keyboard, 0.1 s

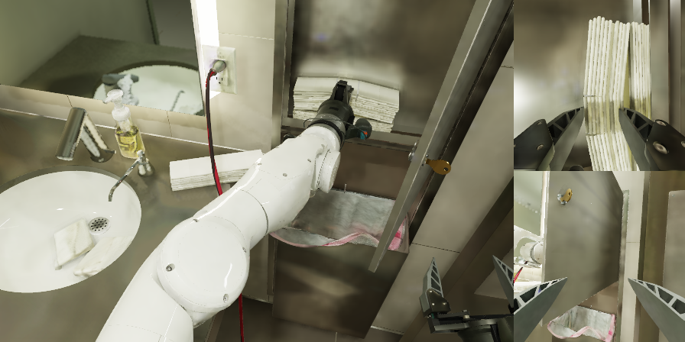R 309 505 298, -4 -20 98, 100 -6 3, 84. L 201 522 743, 39 18 91, -7 98 -16, 47. Camera 712, 0 72 70, 100 0 0

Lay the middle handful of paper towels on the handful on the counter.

L> a1 r1 s1 x43
